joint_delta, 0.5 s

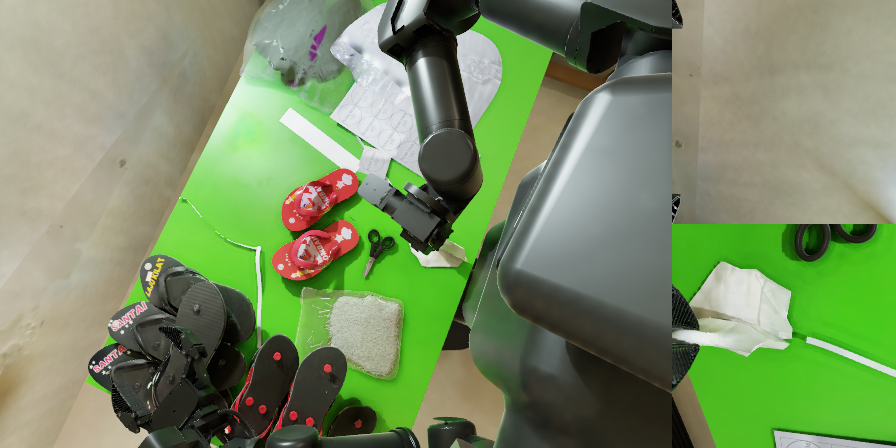R joints -61 -32 112 -146 -157 -47 -88, 47 -70 96, -41 -13 -90, -26 -93 26, 9. L joints 13 8 25 -127 7 35 -36, 486 323 210, 93 -28 -25, -28 -96 2, 105. Camera 220 84 810, 6 -14 -99, -93 -37 0

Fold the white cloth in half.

R477692500681383428487491
